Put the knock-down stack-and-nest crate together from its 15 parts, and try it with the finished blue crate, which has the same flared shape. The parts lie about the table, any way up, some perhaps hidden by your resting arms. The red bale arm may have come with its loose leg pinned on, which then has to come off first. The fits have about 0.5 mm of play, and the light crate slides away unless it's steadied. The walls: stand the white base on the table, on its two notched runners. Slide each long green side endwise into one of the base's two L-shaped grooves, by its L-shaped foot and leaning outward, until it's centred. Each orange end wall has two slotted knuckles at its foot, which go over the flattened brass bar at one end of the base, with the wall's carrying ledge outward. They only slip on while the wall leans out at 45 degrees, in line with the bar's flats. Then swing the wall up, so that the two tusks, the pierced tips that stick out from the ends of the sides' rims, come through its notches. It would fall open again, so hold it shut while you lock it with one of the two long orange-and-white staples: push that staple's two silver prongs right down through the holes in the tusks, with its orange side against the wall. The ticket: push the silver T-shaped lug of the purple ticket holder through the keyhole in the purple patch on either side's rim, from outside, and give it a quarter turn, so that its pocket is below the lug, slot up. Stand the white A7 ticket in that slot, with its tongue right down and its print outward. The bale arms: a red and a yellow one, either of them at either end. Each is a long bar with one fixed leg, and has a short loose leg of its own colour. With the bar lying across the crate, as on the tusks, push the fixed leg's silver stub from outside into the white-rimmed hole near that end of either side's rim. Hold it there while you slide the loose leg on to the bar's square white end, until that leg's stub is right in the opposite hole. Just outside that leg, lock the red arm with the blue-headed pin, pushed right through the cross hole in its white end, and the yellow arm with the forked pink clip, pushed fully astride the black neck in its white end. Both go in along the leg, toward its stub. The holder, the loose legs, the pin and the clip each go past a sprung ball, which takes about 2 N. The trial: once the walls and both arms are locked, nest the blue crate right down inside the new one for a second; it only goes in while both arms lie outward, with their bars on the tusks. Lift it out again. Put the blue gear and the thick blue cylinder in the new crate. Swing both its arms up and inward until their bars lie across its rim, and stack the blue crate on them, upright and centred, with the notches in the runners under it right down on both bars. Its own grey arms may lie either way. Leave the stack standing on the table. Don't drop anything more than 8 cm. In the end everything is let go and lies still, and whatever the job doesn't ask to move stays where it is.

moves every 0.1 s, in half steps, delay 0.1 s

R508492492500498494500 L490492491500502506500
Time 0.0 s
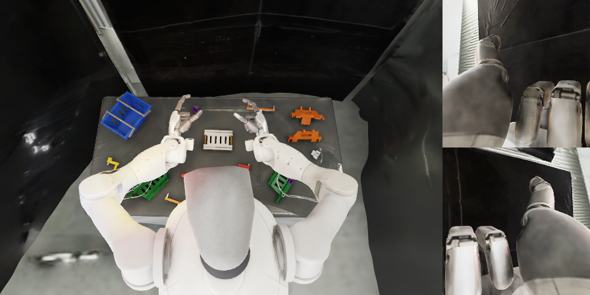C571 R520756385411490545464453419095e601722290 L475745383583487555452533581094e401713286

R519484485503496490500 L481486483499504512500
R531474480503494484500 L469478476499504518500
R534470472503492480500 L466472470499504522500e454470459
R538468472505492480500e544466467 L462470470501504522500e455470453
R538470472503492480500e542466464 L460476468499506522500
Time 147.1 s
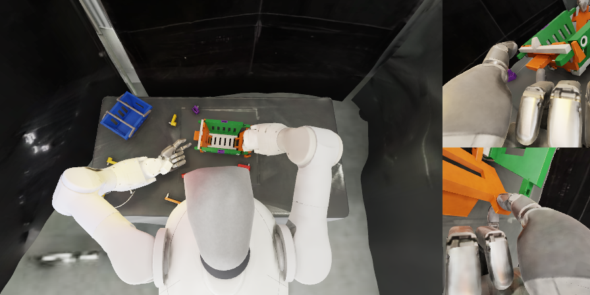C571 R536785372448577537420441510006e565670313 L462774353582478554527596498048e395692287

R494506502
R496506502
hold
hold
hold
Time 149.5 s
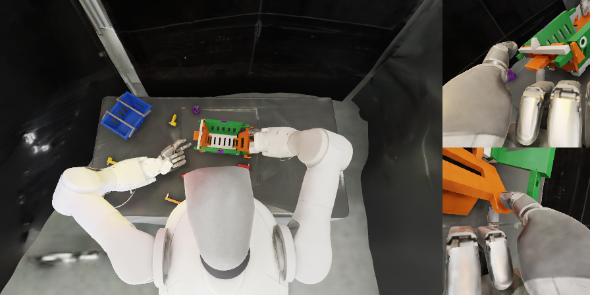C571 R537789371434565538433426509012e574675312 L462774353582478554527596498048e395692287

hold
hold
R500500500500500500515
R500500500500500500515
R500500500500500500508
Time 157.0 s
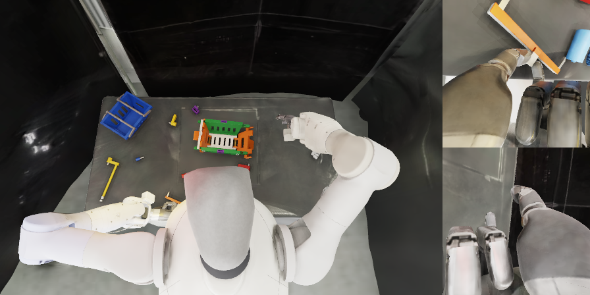C571 R567761375434564538433426509042e589655297 L452794286544568559588483455009e379689253

L500476500
L498474502
L500482502
L500494502
hold
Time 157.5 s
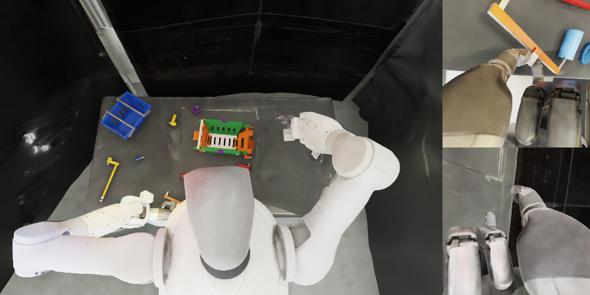C571 R567761375434564538433426509042e590656297 L453789286544568559587484454009e378687247

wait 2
R492508496497500510508 L498488506506504504493
R485514491495500518508 L495478512510508509493
R471528486492502534510 L489458523519516513493
R457538483491502548508 L486442533529522520493
R453546477489502555511 L487436543537526524493
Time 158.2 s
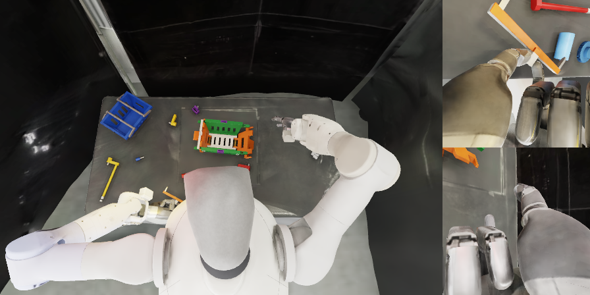C571 R561765373422551536450414512053e594661298 L451782290544565562583497445009e378686240

R449550475488502559508 L489432547540534526493
R453548479489502549510 L499442550541540522493
R455544485492500540508 L507454551541542520493
R456532499497500524500 L513458549541544518493
R462528506498500508500 L515460549541544518493
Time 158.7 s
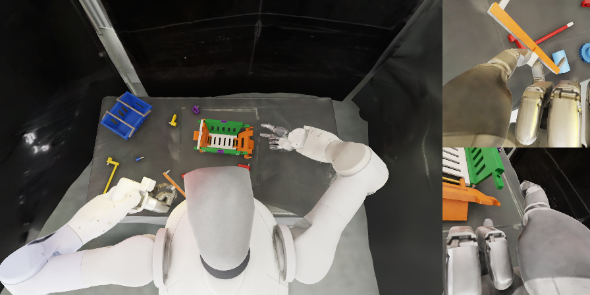C571 R547778368407514534493402521068e598681301 L451766305557548566551542425009e378686235

R463520510 L517462547541544518493
R469516510 L517464547541544518493
R482510507 L527470548541544516493
R490508503e500510500 L535474544541544514493
R496504502 L542480543541546512493
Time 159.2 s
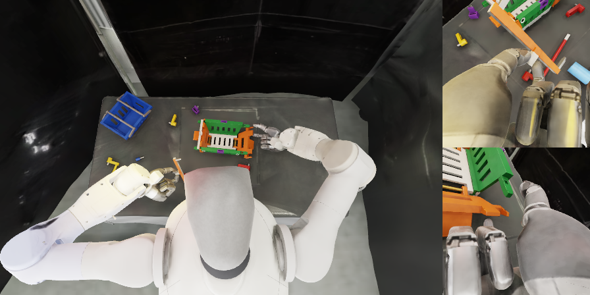C571 R540781371407512533495402521068e594685305 L456757317575536556514574434009e378685244

L546482543541546512493
L548482541543546513493
L548484541543546511493
L548484539541546512493
L550484539541546514493
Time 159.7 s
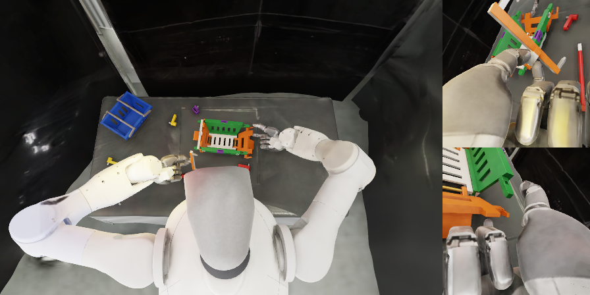C571 R540781371407512534495402521068e595686305 L470752330592527529479595476009e381682262

L550486537541546516493
L550488533543544519493
L552490531543542521493
L552490531541542522493
L554490529541542522493
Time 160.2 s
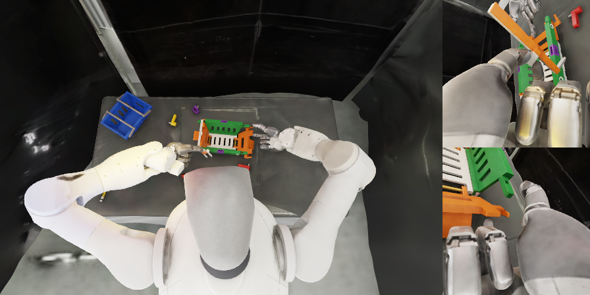C571 R540781371407513534494402521068e595686304 L483748339592539502462588527009e390677279

L554490529543542521493
L558496530545542519493e557466559
L564502530547540517493e565470560
L568508530549538517493
L570514528549536515493
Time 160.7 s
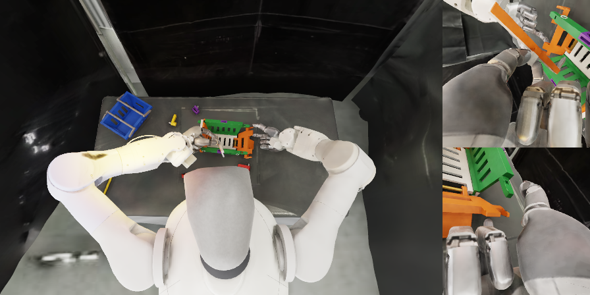C571 R540781371407513534494402521068e595686304 L500748348581557491468557576009e405671295

L572516528551534513493
L572518528551534513493
L570534530549528511493
L568550532550522509493
L555558525540514506493
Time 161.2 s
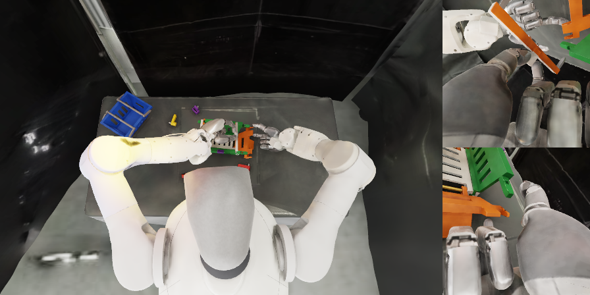C571 R540781371407513534494402521068e595686304 L519755358573569502489510599009e423675306

L543556521532510502493
L525546512520506501493
L514536503508502500493
L506522500
L502514498e494522498
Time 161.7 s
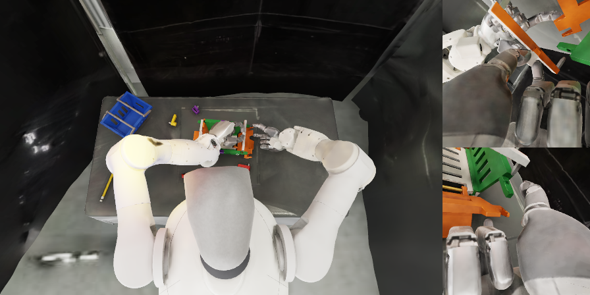C571 R540781371407513534494402521068e595686304 L525766361572569510493493600009e434685311

L502504500e490516497
hold
hold
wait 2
R496492502500502498500
R490486501498504496500
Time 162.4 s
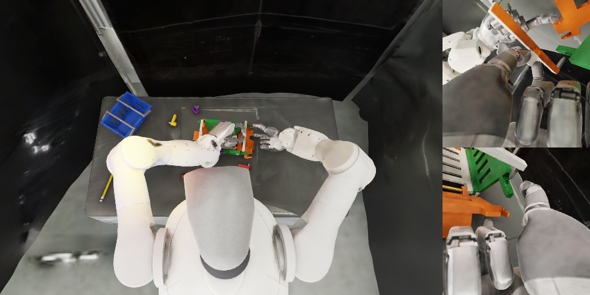C571 R539781371407513534494403521068e595685304 L525767361572569510493493600009e433687311

R488482501
R486482501500502496500
R484484503500502494500
R484484503500502494500
R484486501500504496500
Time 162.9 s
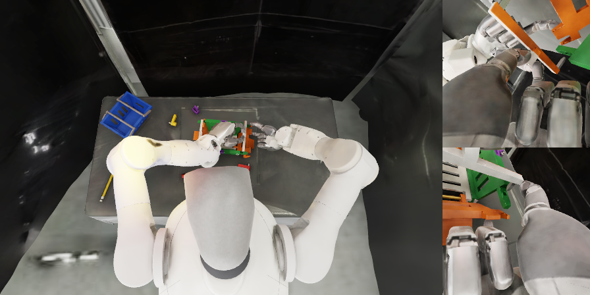C571 R536777371409518536489403522068e594681304 L525767361572569510493493600009e433687311

R482486501500504496500
R484490501
R486492501500500496500
R488494501
R490494501500502498500
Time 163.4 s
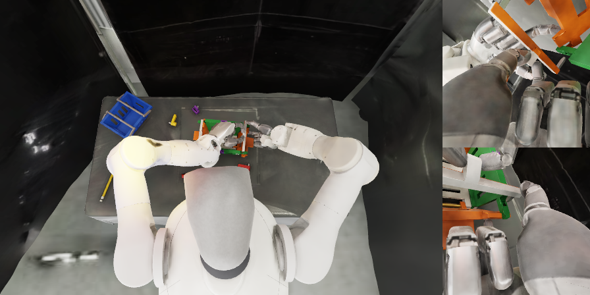C571 R532775371410521538487403522068e593678305 L525767361572569510493493600009e433687311

R492496502
R492496502500500498500
R492498502
R490498501500502498500
R492498500
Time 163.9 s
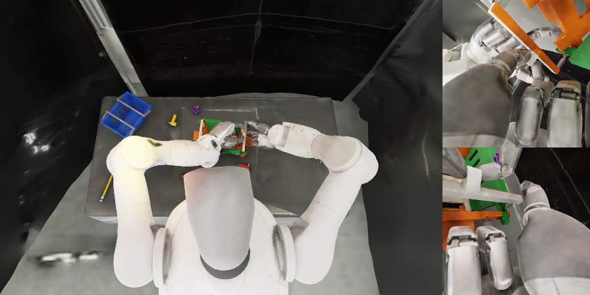C571 R530774371411524539485404523068e592677305 L525767361572569510493493600009e433687311

R494496500
R494496502500502498500
R492498502
R490498501500500498500
R492498500
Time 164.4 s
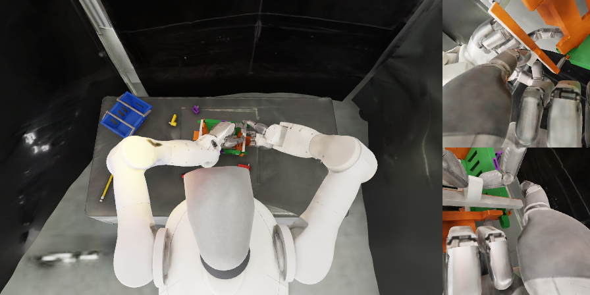C571 R528773371412525540483404523068e591676306 L525767361572569510493493600009e433687311

R492496500500502498500
R492498502
R494498502
hold
hold
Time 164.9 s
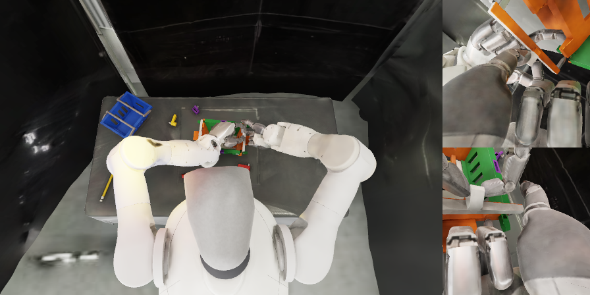C571 R527773371412526541482404523068e590675306 L525767361572569510493493600009e433688311

hold
L500504500
L500508500
L500508500
hold
hold
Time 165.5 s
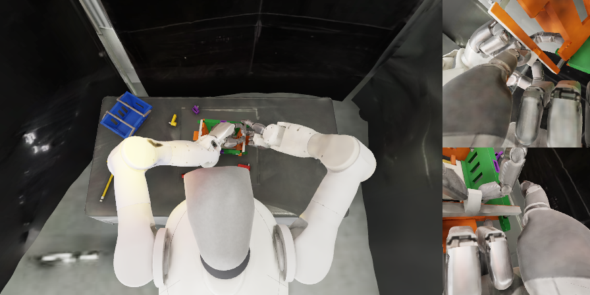C571 R527773372412526541482404523068e590675306 L525768361572569510493493600009e434688311

Le492508498
Le492508498
hold
hold
hold
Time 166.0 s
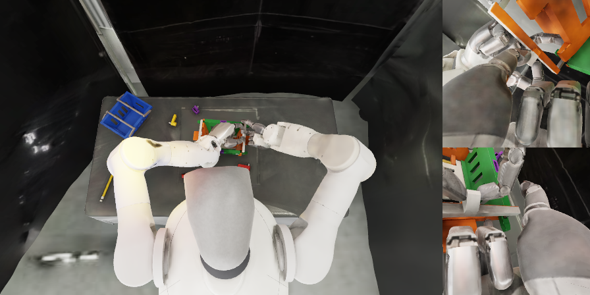C571 R527773372412526541482404523068e590675306 L525768361572569510493493600009e433689311

hold
hold
L500506500
L500510500
L500508498
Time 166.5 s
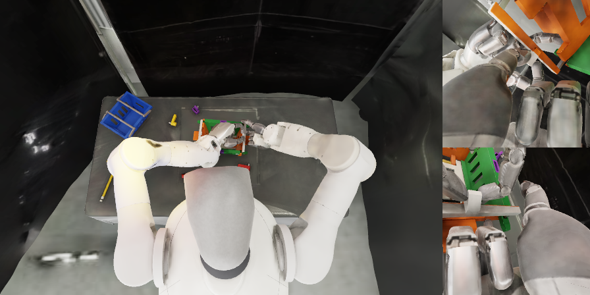C571 R527773372412526541482404523068e590675306 L525769361572569510493493599009e433690310

L500506498
L500508500
L502508500e492520496
L502506498e490520495
L498508498
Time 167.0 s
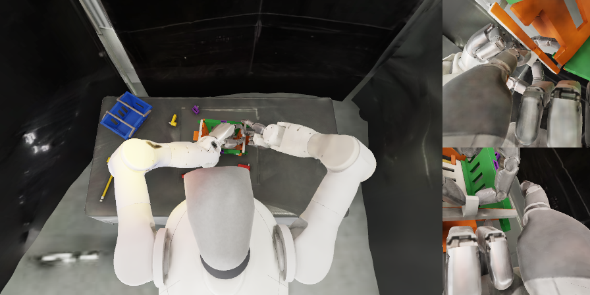C571 R527773372412526541482404523068e590675306 L525771361572569510493493600009e432693310

L500508500
L500508500
L500506498
L500506500
L502508500e492518496
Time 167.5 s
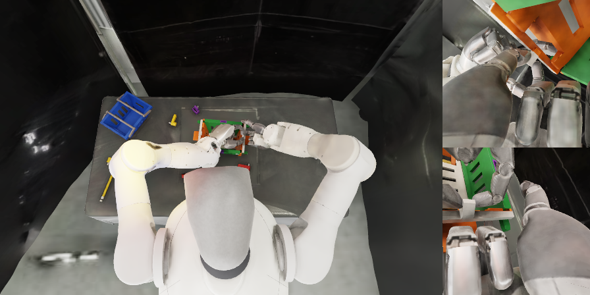C571 R527773372412526541482404523068e590675306 L525773361572569510493493599009e432695310

L502508498e492522496
L500508498
L500504500
hold
hold
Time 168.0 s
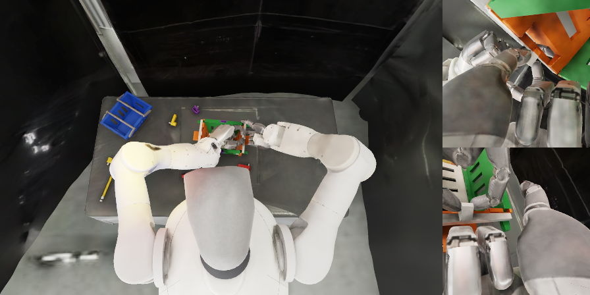C571 R527773372412526541482404523068e590675306 L525774361572569510493493599009e431698309

hold
L500500498502500500514
L500500498502500500510
hold
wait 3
L500500500500498500515
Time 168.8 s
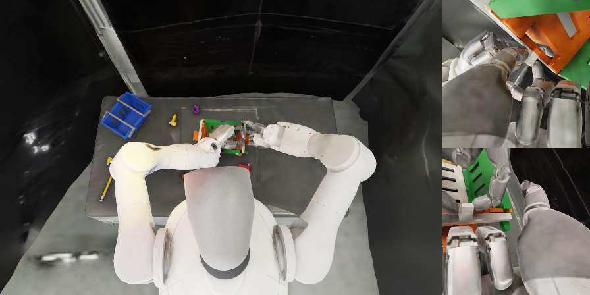C571 R527773372412526541482404523068e590675306 L525774361572569510493492599015e431698309

L500500500500498500515
L500500500500500500508
hold
hold
hold
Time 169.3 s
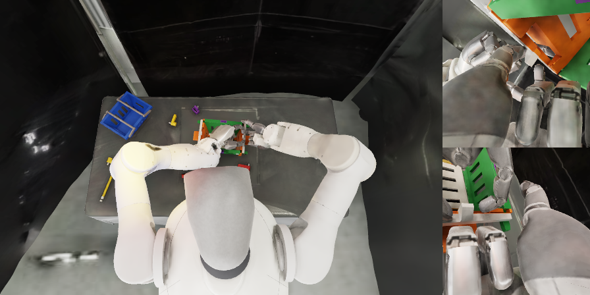C571 R527773372412526541482404523068e590675306 L525774361572569511492492599029e430699308

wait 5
Le483522491
Le467546480
L496502502e466554474
L496502502e466560470
L492506504e473548474
L486508505
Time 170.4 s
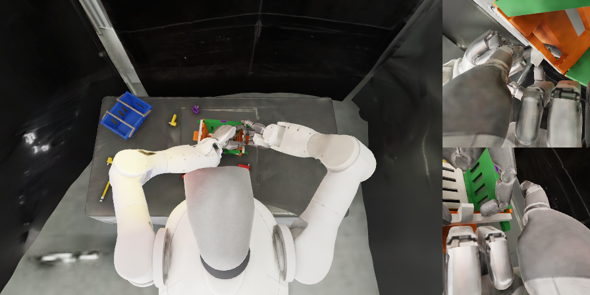C571 R527773372412526541482404523068e590675306 L527774360573568510493493600029e426707305

L490502507
L494502506
L494502504
L496502502
hold
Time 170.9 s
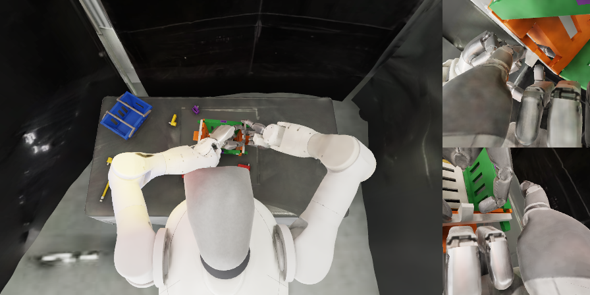C571 R527773372412526541482404523068e590675306 L525774361572569511492493599029e424710303

hold
hold
hold
hold
R514498499 L490486499
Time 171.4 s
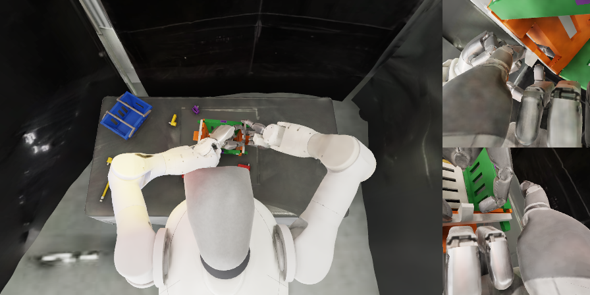C571 R527773372412526541482404523068e590675305 L525774361572569511492493599029e422709303

R526496498 L480472499
R536496498 L468464498
R542494499 L462464494500498502500
R534496498 L442478491496490506500
R526496500 L427494486494486508500
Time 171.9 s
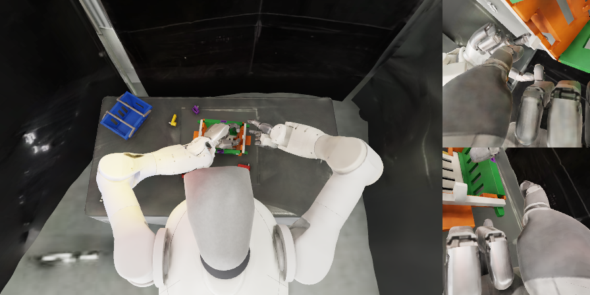C571 R535772371412526541482404523068e594674303 L517767359571570511490494599029e415704301

R516498499 L405508480489480509500
R510498501 L389514477487474511500
R506498500 L383516475489472513496
L381516475489474513500
L381516475487474513500e452456457
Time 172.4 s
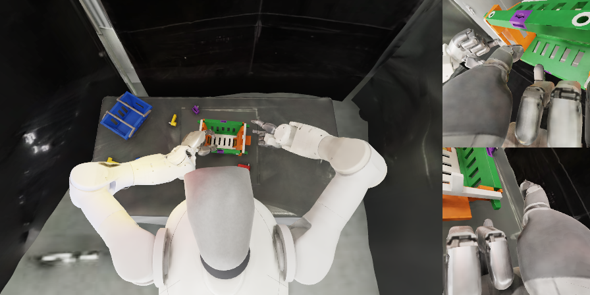C571 R538771371412526541483404523068e595673302 L490770353560578518470502595028e399697291

L381514473487472515500e458454457
L383510475487472513500
L381512473487472513500
L381512473487474513500
L385508477489474513500
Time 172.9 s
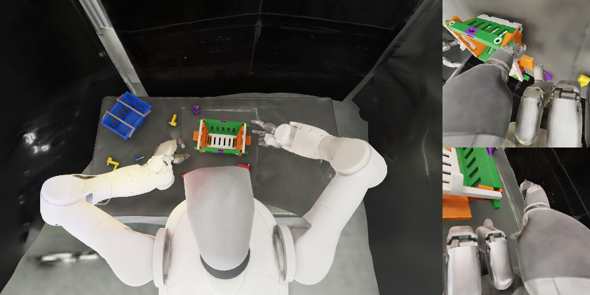C571 R538771371412526541482404523068e595673302 L457775344543588520446508584028e389686279

L383512473487472513500e497436486
L387508477489474513500
L387508477489474513500
L383512473487472513500e499462484
L385512477487474513500e503466488
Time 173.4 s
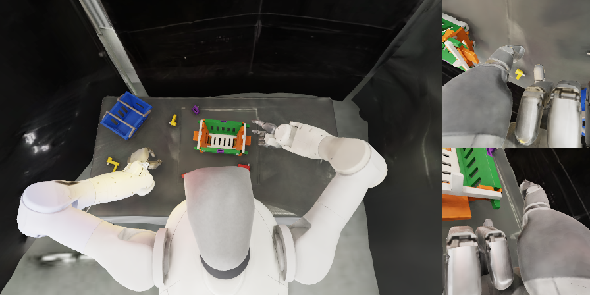C571 R538771371412526541482404523068e595673302 L425779336526595517425509565028e386673272

L387512477489474513500
L387518475489474513500
L385524473487474513500e508486506
L391526473487474513500e513490521
L399526478489478513500
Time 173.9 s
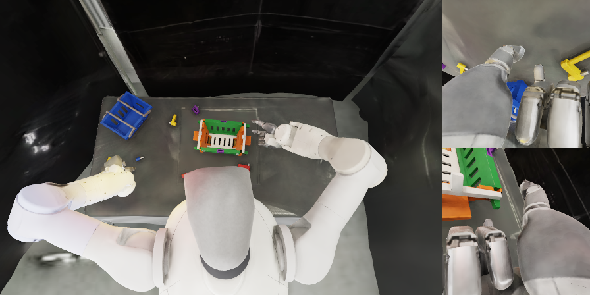C571 R538771371412526541482404523068e595673302 L393784329510599510410505543028e386668270

L421524479489482509500
L439520482492486508500e513502525
L459514489496490506500e518496533
L476506497498496504500
L484504497
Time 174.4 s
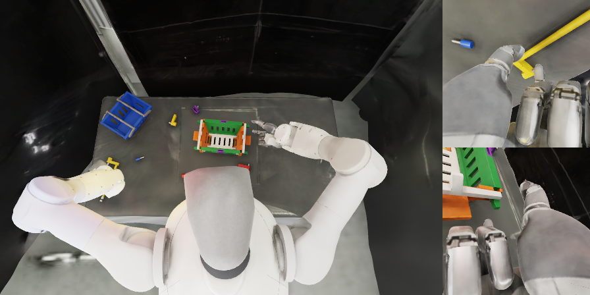C571 R538771371412526541482404523068e595673302 L375790325501600503404500530028e389669275

L490504497498498500500
L496502498e517492525
Le517492525
hold
hold
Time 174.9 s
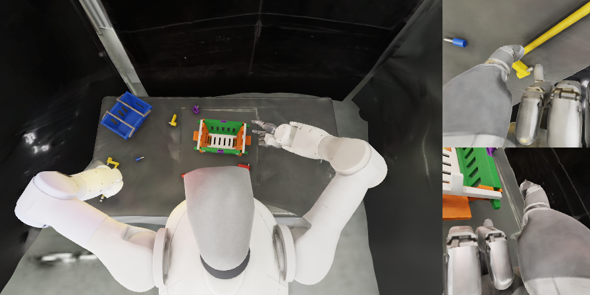C571 R538771371412526541482404523068e595673302 L374790324501600502404500528028e391668278

hold
hold
hold
L500508502
L498514502
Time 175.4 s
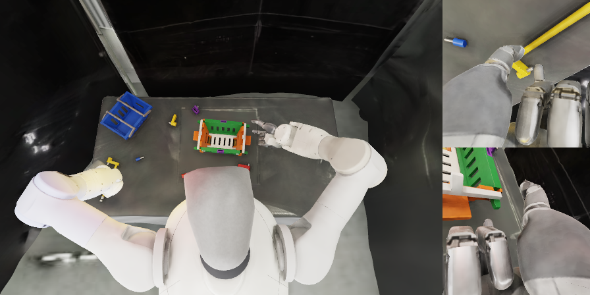C571 R538771371412526541482404523068e595673302 L374790324501600502404500529028e391668278

L498514500
L498512500e520502531
L498510500e524500535
L500508502
L500508500
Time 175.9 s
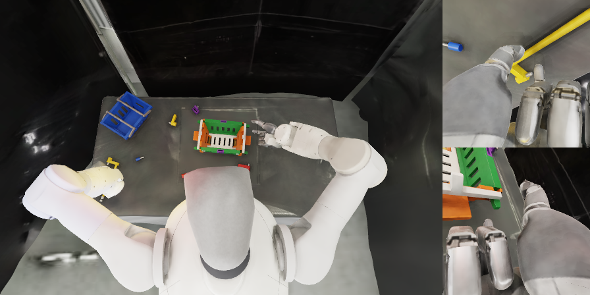C571 R538771371412526541482404523068e595673302 L373794324501600502404500529027e394670283

L500508502
L498508502e513504517
L498504500e515500519
L500504502
L500506500
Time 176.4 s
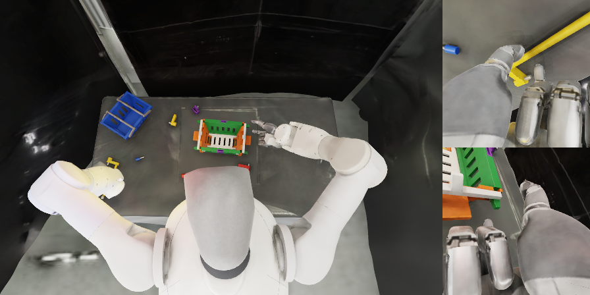C571 R538771371412526541482404523068e595673302 L373796324501600502404500529027e395671286

L500506500
L500506502
L500508502e509506513
L500508500e511506515
L500506500
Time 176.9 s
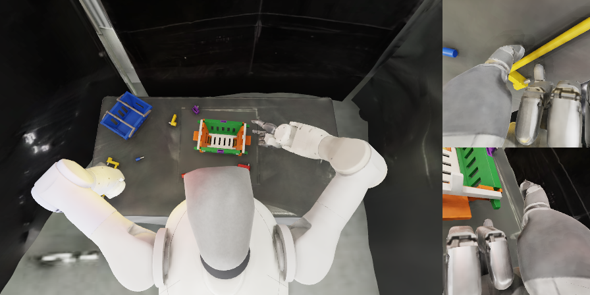C571 R538771371412526541482404523068e595673302 L373798324501600502404500529027e396673288

L500506502
hold
hold
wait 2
L500502502502500500488
L500504502502500500488
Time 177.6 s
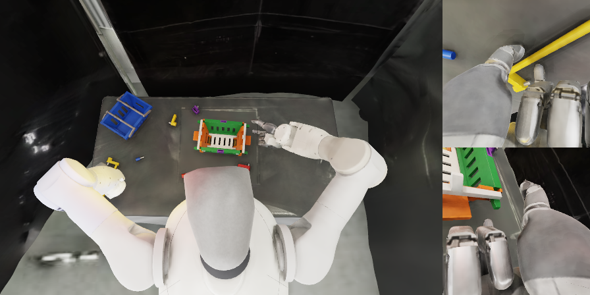C571 R538771371412526541482404523068e595673302 L373799325501600503404500529019e397674288

L500504500500500500494
L500504502
L500504502500500500488
L502502500500500500489
L502500500500500500495
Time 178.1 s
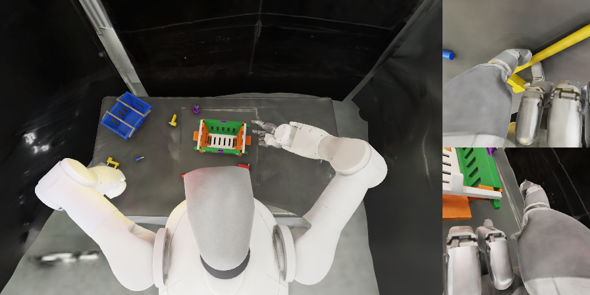C571 R538771371412526541482404523068e595673302 L373799325501600503404500529008e397674288

L500500500500500500495
L500500500500500500495
L500488500
L500476500
L500472502
L500482502
L500482502e510482505
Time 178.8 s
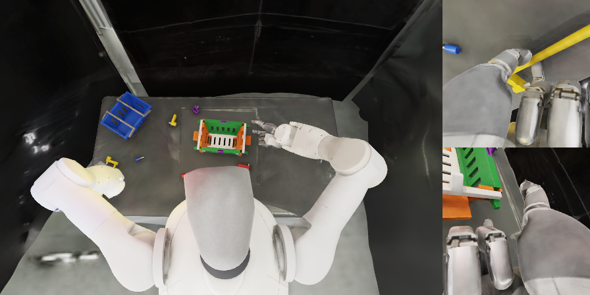C571 R538771371412526541482404523068e595673302 L373795325501600503404500529007e397670288

L500476500e512476505
L500472502
L500480502
L500492502
hold
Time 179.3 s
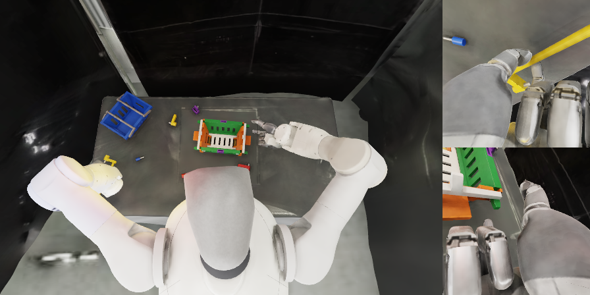C571 R538771371412526541482404523068e595673302 L373790325501600503404500529007e399666288

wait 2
L512500507500506500495
L523502511500512500495
L545504521500520500495
L560504528500528500495
L578504537502536500495
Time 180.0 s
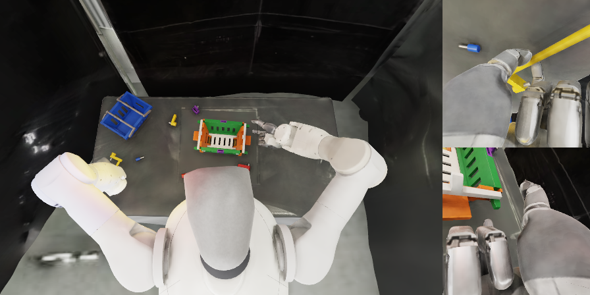C571 R538771371412526541482404523068e595673302 L382790329501600503410500543007e403666292

L590506541502542500495
L594506542500544502495
L596506542500544502495
L596506544500544500495
L594506544500544500495e537508522
